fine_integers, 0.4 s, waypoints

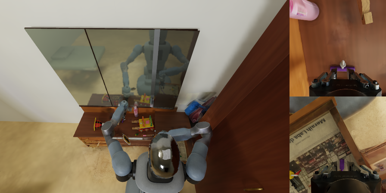R 296 -101 28, 4 -12 -99, 47 88 -9, 25. L 626 368 50, 2 14 -99, -100 9 0, 25. Camera -124 76 1340, 66 2 -75, 3 -100 0
29638,-10130,2841,7433,29835,-1608,2520,62647,36848,4987,-20427,22371,1424,2480

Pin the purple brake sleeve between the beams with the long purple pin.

29747,-10367,1356,7443,29846,-1505,2632,62407,37266,2245,-20440,22400,1511,2438
